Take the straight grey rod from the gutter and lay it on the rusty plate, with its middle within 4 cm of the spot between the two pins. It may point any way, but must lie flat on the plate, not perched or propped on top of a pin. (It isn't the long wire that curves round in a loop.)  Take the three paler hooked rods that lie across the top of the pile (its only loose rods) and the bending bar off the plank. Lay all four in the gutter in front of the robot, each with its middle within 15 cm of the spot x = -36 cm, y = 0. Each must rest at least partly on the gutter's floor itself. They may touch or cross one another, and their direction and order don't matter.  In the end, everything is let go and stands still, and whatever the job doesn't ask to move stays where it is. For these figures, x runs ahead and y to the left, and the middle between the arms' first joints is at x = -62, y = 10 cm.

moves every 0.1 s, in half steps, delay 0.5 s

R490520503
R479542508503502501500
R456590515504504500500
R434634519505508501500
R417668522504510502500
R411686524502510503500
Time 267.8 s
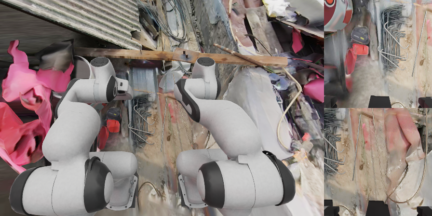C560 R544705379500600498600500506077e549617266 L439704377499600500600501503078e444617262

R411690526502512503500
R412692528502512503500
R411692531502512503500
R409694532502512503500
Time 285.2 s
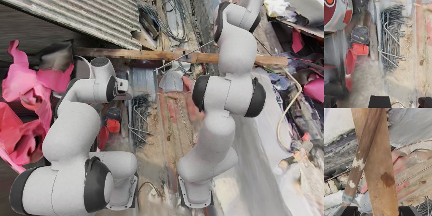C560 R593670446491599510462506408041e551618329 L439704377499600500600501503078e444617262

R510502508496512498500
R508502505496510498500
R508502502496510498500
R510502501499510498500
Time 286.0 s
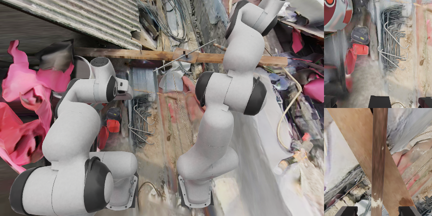C560 R607670446489598514440505421041e554621334 L439704377499600500600501503078e444617262

hold
hold
hold
hold
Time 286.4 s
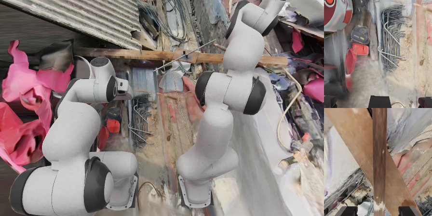C560 R609671446490599514437505423041e554621335 L439704377499600500600501503078e444617262

hold
hold
hold
R502520496
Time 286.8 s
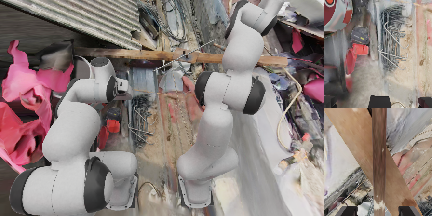C560 R608671446491599514436505423041e554621335 L439704377499600500600501503078e444617262

R507542493
R507566493
R506584494
R502578496
R497564499
R494542501
R493526500
R493516500
R493514500504496500500
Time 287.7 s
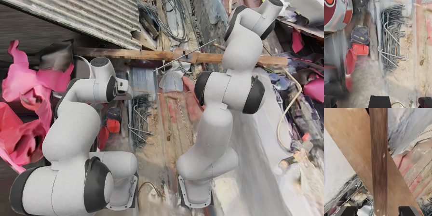C560 R610678446491599513435504424041e554621335 L439704377499600500600501503078e444617262

R493512500
R495512499
R493510497
R493508497
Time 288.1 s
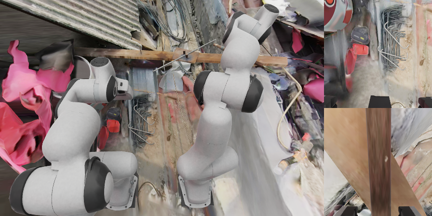C560 R610684446491599512434504425041e553622337 L439704377499600500600501503078e444617262

R493508497
R493508497
R493506497503496501460
R492502495501496502460
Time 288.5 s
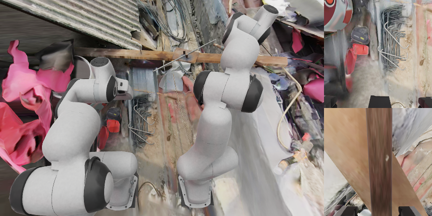C560 R610685446492599513434504425041e553622337 L439704377499600500600501503078e444617262

R497498495501496502475
R499498494501498502480
R499498494501498502480
R500498496499500503480
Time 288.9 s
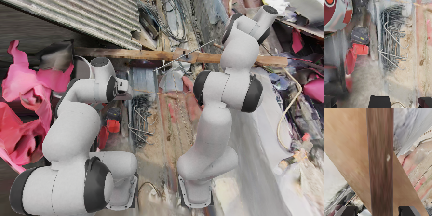C560 R610686447492599513435505425033e553622337 L439704377499600500600501503078e444617262

R500498496
hold
hold
hold
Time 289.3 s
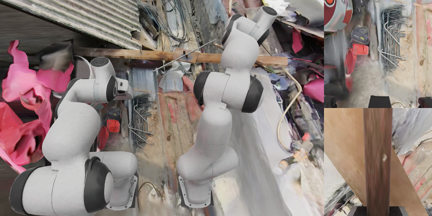C560 R609686447492599514436506424020e553622336 L439704377499600500600501503078e444617262

hold
hold
hold
hold
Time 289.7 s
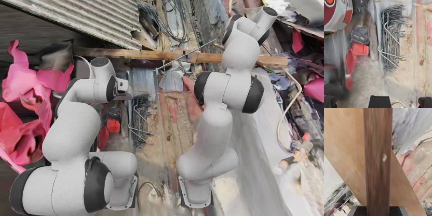C560 R609686446491599514436505423020e554621336 L439704377499600500600501503078e444617262

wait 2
R499476498
R497454495
R478416471501494497490
R460382450502486496490
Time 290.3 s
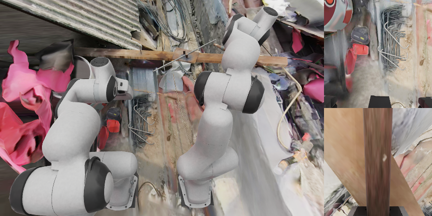C560 R609686446490599514436504424020e554621335 L439704377499600500600501503078e444617262

R425396415503470493490
R394426387505458492490
R371468365506450494490
R358498355505444497490
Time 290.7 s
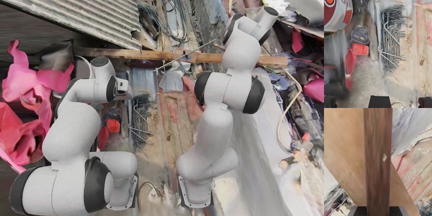C560 R608685445489599513436503423020e554621334 L439704377499600500600501503078e444617262

R356514351508442498490
R359516354510440497490
R361520357512440497490
R365522362514438496490
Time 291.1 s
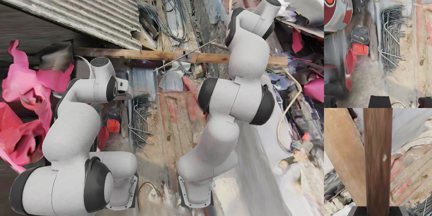C560 R600672435490599510448503415020e555615320 L439704377499600500600501503078e444617262

R367538370516436495490
R370554378515434493490
R374580394515434493490
R379600410514432496490
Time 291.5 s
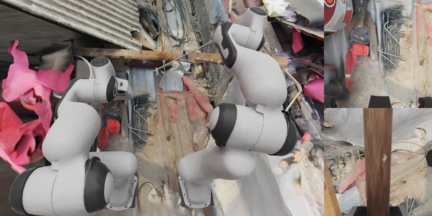C560 R579674414488599504473501404020e560612295 L439704377499600500600501503078e444617262

R389624434514432496490
R399638454514434496490
R410650475513436494490
R418658489511438495490
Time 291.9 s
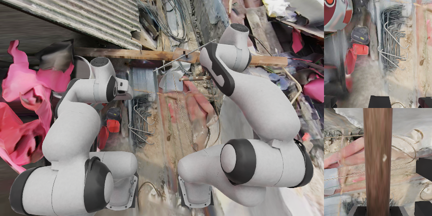C560 R559679395488599501505501400020e565616275 L439704377499600500600501503078e444617262

R423662500510440497490
R427666507509440495490
R432670511507440496490
R435672512506440494490
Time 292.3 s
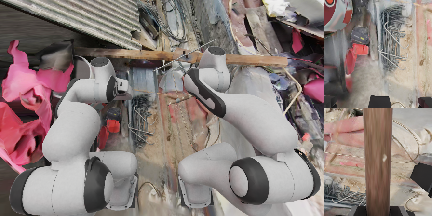C560 R542698383489599499537503407020e569619269 L439704377499600500600501503078e444617262

R441678508504440495490
R447682504504442495490
R460686499505442492490
R471690499505442490490
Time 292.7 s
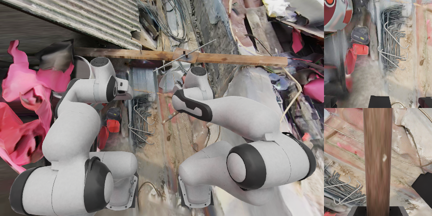C560 R530722379490599499563505423020e567616280 L439704377499600500600501503078e444617262

R485694495508438486490e270592692
R490704492510434485490e309626713
R491720482509430488490e383666758
R496740467506426487490e508726821
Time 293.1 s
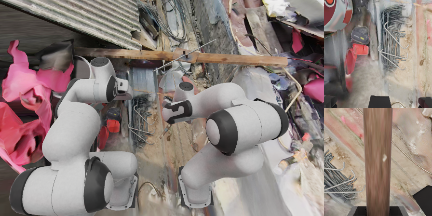C560 R520746376489599496583507444020e554612303 L439704377499600500600501503078e444617262

R498752454503426489490e571766829
R496760444498426492490e598796810
R485754441496438498490e600802764
R475742447497450502490e578796705
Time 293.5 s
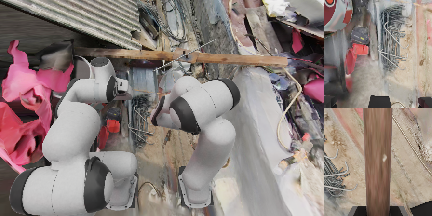C560 R517766373492600496593506465020e532619324 L439704377499600500600501503078e444617262

R473718460499470503490e547768642
R481688472503484501490
R488646488506492499490
R498616501508494498490
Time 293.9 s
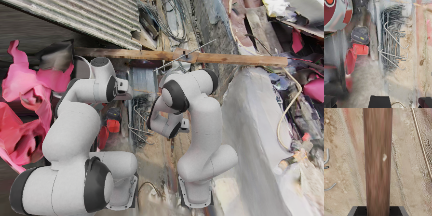C560 R521790369501600497600499494020e528638352 L439704377499600500600501503078e444617262

R505584509507496496490e476586510
R510562508507496496490e471560502
R510542505507496496490
R505528501507498496490
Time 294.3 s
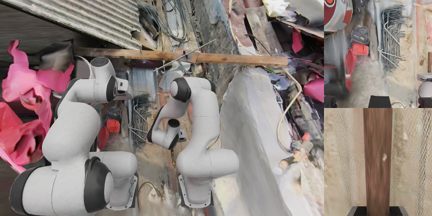C560 R517818361499600493600502510020e536671374 L439704377499600500600501503078e444617262

R503520501505498497490
R504516500505500497490e466512495
R507514500504500495490e466510495
R508512498504498495490
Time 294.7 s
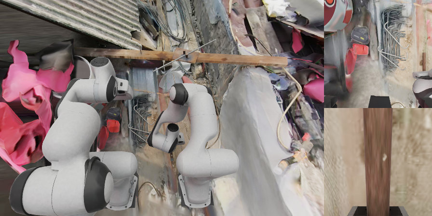C560 R517830362499600494599502511020e536685377 L439704377499600500600501503078e444617262

R506508494
R504508495
R505508497
R507506496
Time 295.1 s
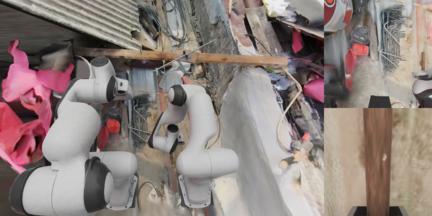C560 R517833362498600495599502511020e535687377 L439704377499600500600501503078e444617262

R505504497
hold
hold
hold
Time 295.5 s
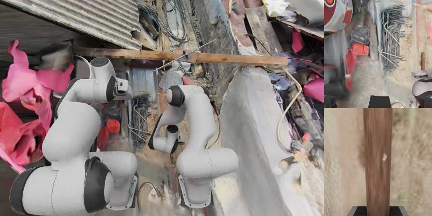C560 R517833362499600495599501512020e533687376 L439704377499600500600501503078e444617262

hold
R503500501502500499516
R503500501502500499516
R501498502502500499516
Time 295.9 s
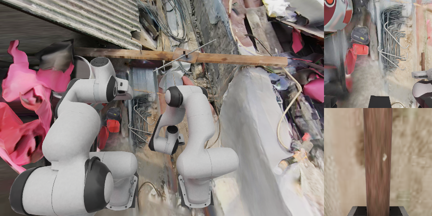C560 R517834362500600495599501512020e531687376 L439704377499600500600501503078e444617262

hold
R498478497
R499458498e485448490
R497408507498502501500e483392480 L505520504500494500500
R497362514500504500500 L511540510502486499500
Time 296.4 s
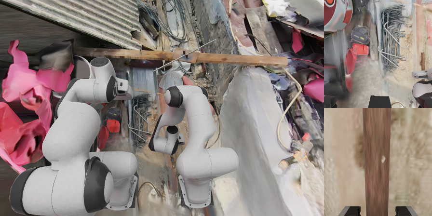C560 R518833362501600497599500512036e531687376 L439704377499600500600501503078e444617262

R501322521 L522586521503470498500
R505298520496504500500 L535626530504456495500
R520288518494506501500 L543660537505446492500
R533284515494508501500 L546678540503440493500
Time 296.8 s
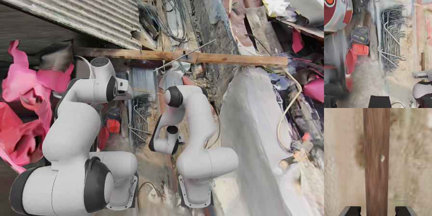C560 R518832362501600497599500512034e531685376 L439704377499600499600501503078e444617263

R553292514496508500500 L545684543503438493500
R570298516497506502500 L544686546503436493500
R589310516 L544686546503436493500
R598318518498504504500 L544690546504436491500
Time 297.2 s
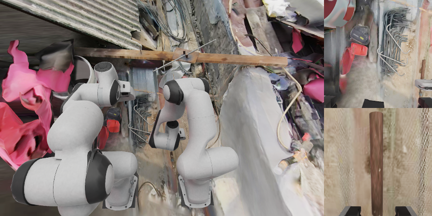C560 R517813367501600500599499511034e529665370 L442714380500600502599499516078e444615270

R598326515499502505500 L541692541504436491500
R594330513497502507500e658394282 L538694540504434491500
R598332511495506508500e689420280 L537698534504434491500
R609328511495508508500e697442270 L533704527505436492500
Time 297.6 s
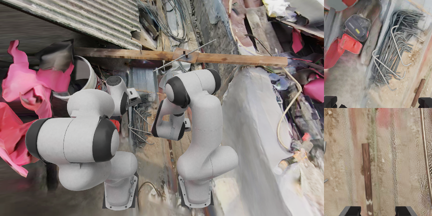C560 R525787372502600500600498507034e531635351 L448738385502600506589496545078e445612294

R615330512497510507500e680462273 L528704518505436492500
R612336511500510507500e655480281 L521704511506438494500
R588364510502508508500 L519684505506444494500
R551402504502506508500 L517664501506450494500
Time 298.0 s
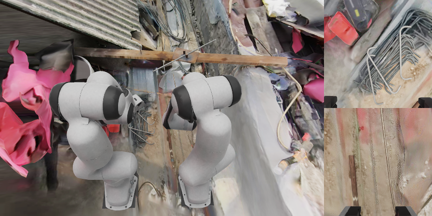C560 R539767378503600501600497507034e537618327 L454763388504599510571491570078e446619327

R520444497 L516624504505462497500
R509472495 L513590506505470497500
R506488494 L509552511505480497500
R507492493495498499500 L508526514505488497500
